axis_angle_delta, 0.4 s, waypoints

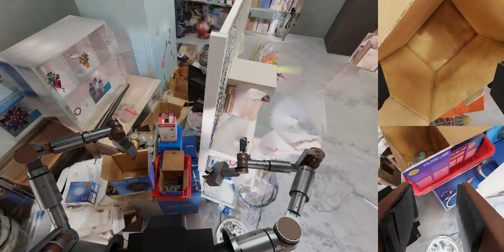R 394 -189 369, 30 56 -77, 84 -54 -7, 29. L 469 255 535, 1 0 -100, -63 -78 0, 72. Camera -72 -57 1453, 62 -4 -78, -6 -100 0

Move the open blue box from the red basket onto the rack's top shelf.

right position: -1.2 12.8 -6.7; rotation: 0.15 -0.22 0.96 24.9; gripper: 2.8
left position: 0.0 0.0 0.0
